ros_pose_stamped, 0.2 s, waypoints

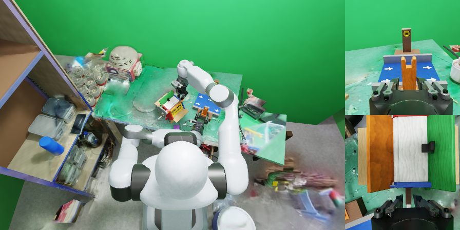R 620 -51 96, -7 7 -99, 71 70 0, 23. L 528 -220 83, 85 -37 -38, -40 -91 -2, 39. Camera -128 30 1247, 48 -2 -88, -2 -100 1
right_pose: {position: {x: 0.6197, y: -0.0513, z: 0.0959}, orientation: {x: -0.386, y: -0.921, z: -0.019, w: 0.047}}
right_gripper: {position: 0.0234}
left_pose: {position: {x: 0.5281, y: -0.2198, z: 0.0830}, orientation: {x: 0.812, y: -0.176, z: 0.546, w: 0.109}}
left_gripper: {position: 0.0388}

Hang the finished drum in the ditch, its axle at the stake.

right_pose: {position: {x: 0.6196, y: -0.0515, z: 0.0959}, orientation: {x: -0.383, y: -0.922, z: -0.016, w: 0.051}}
right_gripper: {position: 0.0236}
left_pose: {position: {x: 0.5276, y: -0.2208, z: 0.0844}, orientation: {x: 0.810, y: -0.180, z: 0.547, w: 0.110}}
left_gripper: {position: 0.0382}
